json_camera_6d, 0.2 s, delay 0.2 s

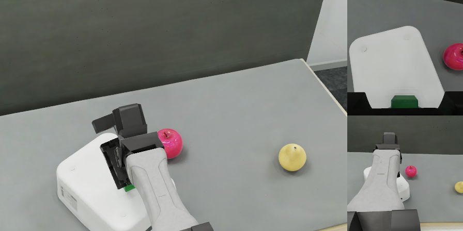R -100 146 994, -29 18 94, 87 -36 34, 35. Camera 961, 0 -69 -73
{"arm": {"position": [-0.100, 0.146, 0.994], "rotation": [-0.398, -0.916, 0.056, 0.871, -0.358, 0.338], "gripper": 0.035}}

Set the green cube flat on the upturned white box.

{"arm": {"position": [-0.099, 0.151, 0.998], "rotation": [-0.398, -0.916, 0.058, 0.871, -0.357, 0.337], "gripper": 0.029}}
